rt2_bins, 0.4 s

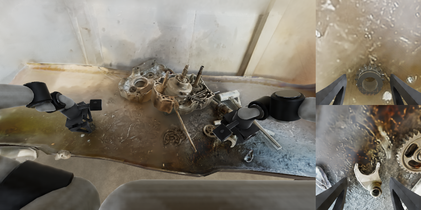R 389 -221 43, 0 0 -100, 88 48 0, 56. L 456 347 21, 7 -28 -96, -97 -24 0, 57. Base. Camera 62 58 550, 70 0 -72, 1 -100 0

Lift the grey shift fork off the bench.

0 126 130 107 128 130 130 92 127 132 136 128 126 130 64 128 128 128
